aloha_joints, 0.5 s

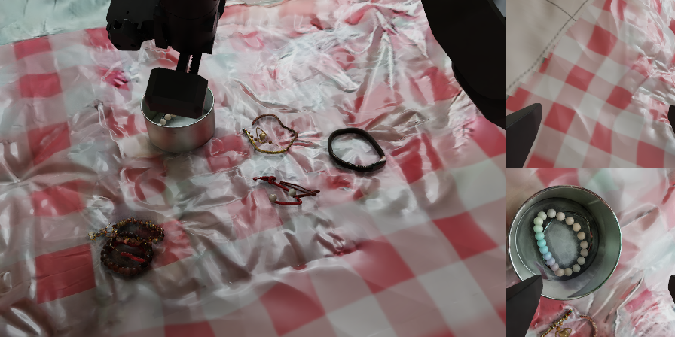R joints 14 135 127 -63 14 -30, 528 -220 103, 37 -15 -92, 61 -71 36, 86. L joints -1 70 75 -44 -1 -1, 353 309 293, 78 1 -63, 1 -100 0, 86. Camera 125 16 465, 48 -41 -78, -64 -76 0
[-0.014, 1.214, 1.306, -0.771, -0.018, -0.010, 1.00, 0.248, 2.351, 2.208, -1.091, 0.236, -0.531, 1.00]

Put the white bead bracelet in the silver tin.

done
